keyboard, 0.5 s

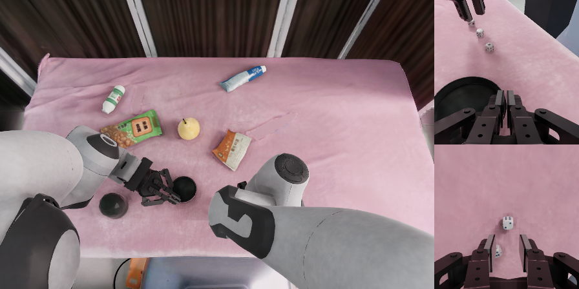R 66 809 121, -21 97 -10, 39 -1 -92, 25. L -142 815 159, 73 56 -39, -47 1 -88, 4. Camera 851, -1 93 38, 100 1 0

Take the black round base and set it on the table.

R> a41 r56 w40 k1 e9 j7 x1 L> d33 r36 s12 q10 x4
